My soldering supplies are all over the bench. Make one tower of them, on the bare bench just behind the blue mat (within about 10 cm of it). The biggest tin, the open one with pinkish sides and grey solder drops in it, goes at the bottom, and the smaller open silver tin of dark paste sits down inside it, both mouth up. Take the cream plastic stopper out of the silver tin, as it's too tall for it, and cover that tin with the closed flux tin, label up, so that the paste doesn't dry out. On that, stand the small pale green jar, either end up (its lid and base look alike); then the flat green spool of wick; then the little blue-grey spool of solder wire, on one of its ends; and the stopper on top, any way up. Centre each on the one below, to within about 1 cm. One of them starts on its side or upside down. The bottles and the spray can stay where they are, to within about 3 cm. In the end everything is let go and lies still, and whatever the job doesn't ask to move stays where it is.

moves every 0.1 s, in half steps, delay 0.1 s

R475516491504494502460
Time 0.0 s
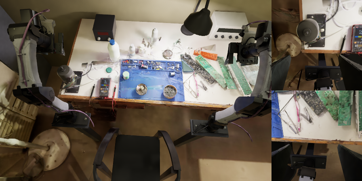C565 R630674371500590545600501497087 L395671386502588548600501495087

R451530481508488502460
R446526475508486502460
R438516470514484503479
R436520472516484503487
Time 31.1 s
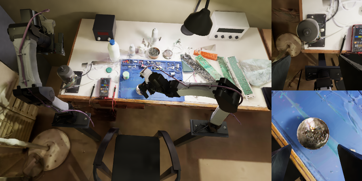C565 R516728362444566550566500575086 L395671386502588548600501495087

R496496500
R498496500
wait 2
R490514505
R482526507
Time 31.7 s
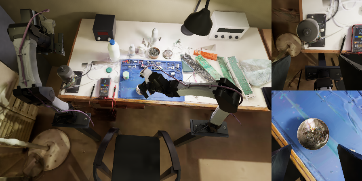C565 R515728362443565550566500575086 L395671386502588548600501495087

R480536507
R488530505
R490520507
R491512509
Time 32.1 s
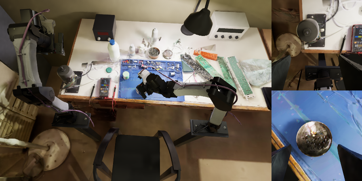C565 R513733363444566550566500575086 L395671386502588548600501495087

R491514511
R495518510
R495518510
R497516510
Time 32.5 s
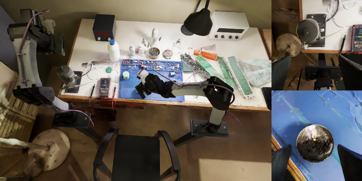C565 R511735364443565550566500575086 L395671386502588548600501495087

R497514512
R501510510
R500506508
R502504508
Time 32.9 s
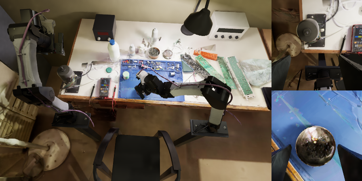C565 R510737364443565550566500575086 L395671386502588548600501495087

R502502508
R502504506
R502504506
R502502506
R502504506
R502504506
R502504508
R502502508
R502502506
R502502506
R504504506500500500474
R504504506500500500474
R504504506500500500485
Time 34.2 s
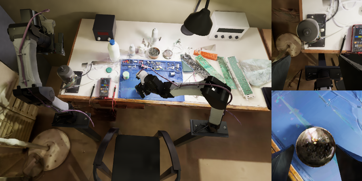C565 R510737364443565550566500575074 L395671386502588548600501495087

R506506506500500498491
R506506506500500498491
R506504506500500500490
R506476504 L522520505504506498484
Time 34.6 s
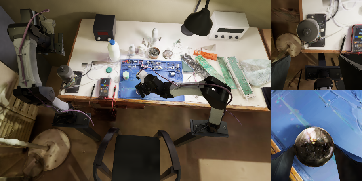C565 R510737365443565551566500575071 L395671386502588548600501495087

R506446502 L545540511508512498484
R504432502 L550544505506512498491
R509410519502502506490 L554546501506512496500
R512392535505504510490 L554548503510510495500
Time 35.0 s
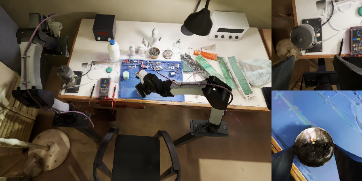C565 R511735364446569549566499575071 L401678388506586551599500488072

R517382545505506510490 L562556502510512493500
R512404539507504512490 L542538497504506496500
R523430551507506512490 L540538498504506496500
R536454560504506508490 L547542507510508495500
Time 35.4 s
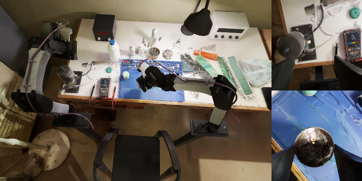C565 R513724369447567552569499572071 L410686390512583554598499481072

R549462577502510506490 L558554504510512495500
R536462558504506504490 L540540498504508498500
R533464554504504504490 L540540498504506498500
R536470558502502504490 L547542507510508497500
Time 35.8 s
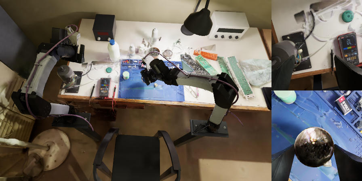C565 R520722380451566556575499566071 L418693392517580557596498474072

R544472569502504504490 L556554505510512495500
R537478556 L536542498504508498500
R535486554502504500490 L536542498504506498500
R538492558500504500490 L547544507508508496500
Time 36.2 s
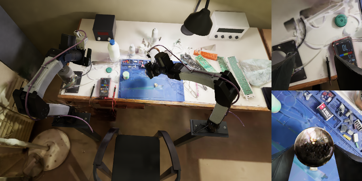C565 R526719390453565560579499562071 L426701394522577560594498467072

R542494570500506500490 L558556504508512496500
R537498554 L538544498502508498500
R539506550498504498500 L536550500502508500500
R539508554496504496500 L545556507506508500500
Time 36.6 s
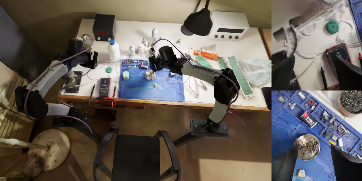C565 R531717400456563564582499557061 L435707395529572564592498461072

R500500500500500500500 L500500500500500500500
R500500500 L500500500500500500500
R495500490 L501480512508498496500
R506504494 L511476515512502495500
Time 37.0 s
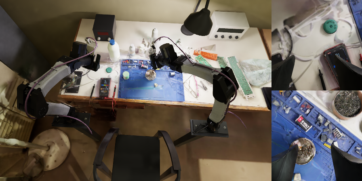C565 R532717403457563565583499556061 L437711395530572563591499458072

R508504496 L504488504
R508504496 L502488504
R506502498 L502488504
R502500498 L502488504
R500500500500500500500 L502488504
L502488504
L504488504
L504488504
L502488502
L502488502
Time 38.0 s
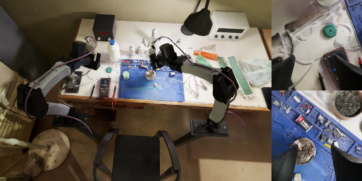C565 R532717403457563565583499556061 L438710396530570564591499458072

L502488504
L502488504
L502488502
L502488502
L502488504
L502488502
L502488502
L502488502
L502488502
R495518482498500500527 L502488502
R492532466498500500527 L502490504
R493544454496500498516 L502492504
R501550450492500494500 L500494502
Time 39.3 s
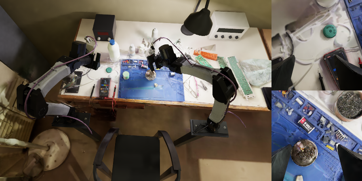C565 R530718401456562565583500557087 L438709397531570565591499458072

R504534460496502496500 L500494502
R504524470 L500494502
R506520472 L500496502
R506516474 L500496502
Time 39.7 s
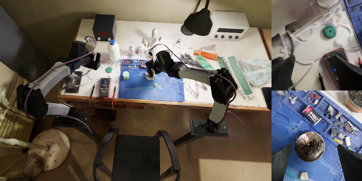C565 R529725396457564563582499557087 L438709397531569565591499458072

R507512476498502500500 L500496502
R507510478 L500496502
R507508478 L500496502
R507508478 L500496502
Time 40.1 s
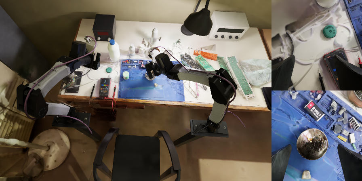C565 R529727394457565563583500556087 L438709397531569565591499458072

R507504480 L500496502
R507498486 L500496502
R507494490
R509494489
